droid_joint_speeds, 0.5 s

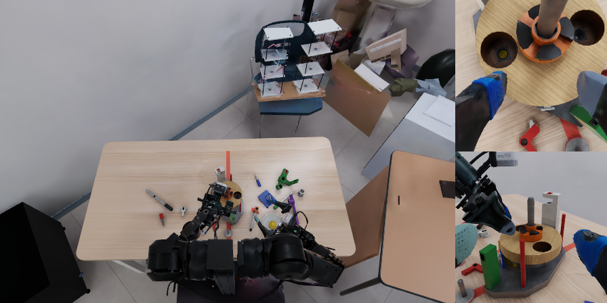R joints -6 46 -39 63 13 25 72, 228 -141 180, 60 78 16, 79 -61 -1, 84. L joints -10 -19 44 98 -20 22 51, 298 19 113, 59 -26 -77, -39 -92 2, 55. Camera -131 -18 1224, 52 1 -86, -2 -100 -2

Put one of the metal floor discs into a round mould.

[0.00, 0.00, 0.00, 0.00, 0.00, 0.00, 0.00, 0.10, 0.42, -0.35, -0.08, 0.25, -0.09, -0.02, -0.25, 0.58]
